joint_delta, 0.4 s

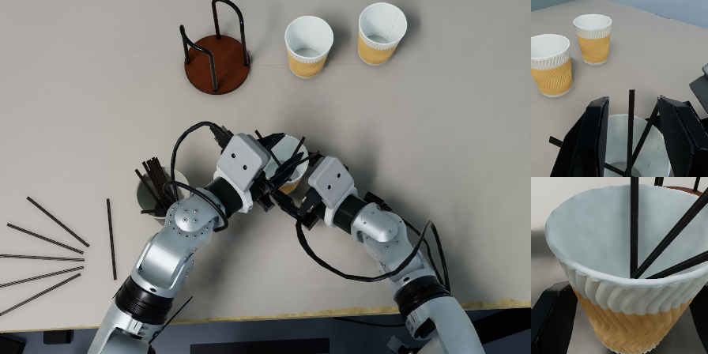R joints -41 -39 46 29 45 -7 26, 379 -44 39, 60 76 -26, 79 -62 0, 62. L joints -41 9 -19 -1 -17 37 -16, 382 -43 126, 67 -71 -22, -72 -69 3, 32. Camera 65 -18 939, 32 0 -95, 1 -100 0

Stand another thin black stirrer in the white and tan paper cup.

R500500500500500500500497 L435580502512498517422500
